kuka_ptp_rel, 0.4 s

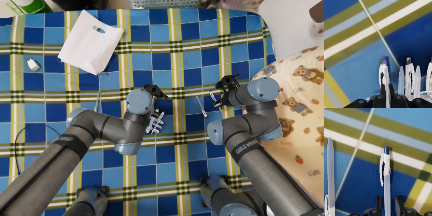R joints -81 -101 -130 -38 90 -14, 445 -371 27, 1 0 -100, 39 -92 0, 23. L joints -110 -109 -118 -45 90 11, 425 7 37, -2 1 -100, -52 -85 1, 7. Camera 370 -43 718, 10 -4 -99, -7 -100 3

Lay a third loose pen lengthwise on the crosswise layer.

R: PTP_REL {A1 -0.09, A2 0.39, A3 0.33, A4 -0.99, A5 0.08, A6 -0.06}
R: GRIP(0.4)
L: PTP_REL {A1 0.07, A2 0.22, A3 -0.11, A4 -0.04, A5 -0.09, A6 0.07}
L: GRIP(22.5)
